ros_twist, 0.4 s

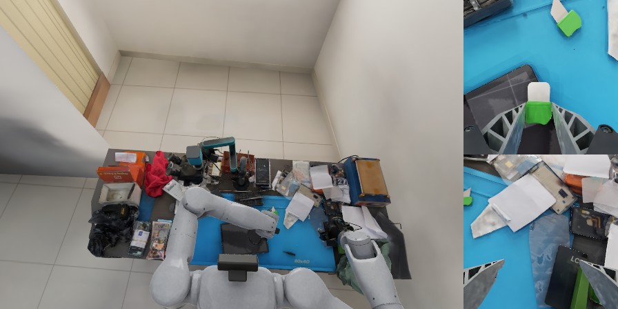R 258 -429 135, 46 8 -88, 29 -96 6, 82. L 259 -137 39, 13 -5 -99, -32 -95 0, 28. Camera 25 17 1273, 47 1 -88, 3 -100 0

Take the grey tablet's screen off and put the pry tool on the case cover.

right_twist: {linear: {x: -0.002, y: 0.039, z: -0.013}, angular: {x: -0.13, y: 0.25, z: -0.13}}
right_gripper: {position: 0.082}
left_twist: {linear: {x: 0.028, y: 0.045, z: 0.001}, angular: {x: 0.00, y: 0.00, z: -0.46}}
left_gripper: {position: 0.001}
